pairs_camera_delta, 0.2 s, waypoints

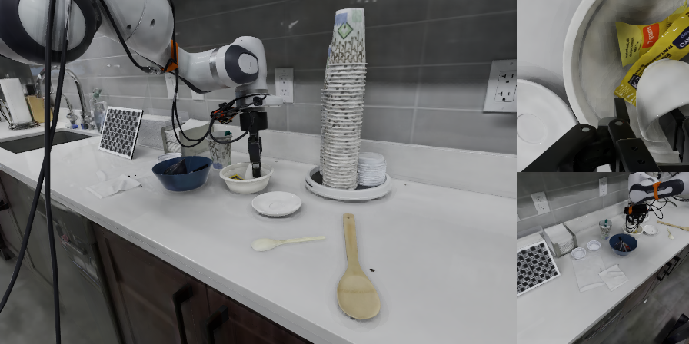R -4 -1 822, 6 99 15, 5 -16 99, 30. Camera 339, -5 -94 -35

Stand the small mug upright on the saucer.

position x=+3 y=-1 z=+1 rotation rx=+0.8 ry=+0.1 rz=+0.1 grip=-30
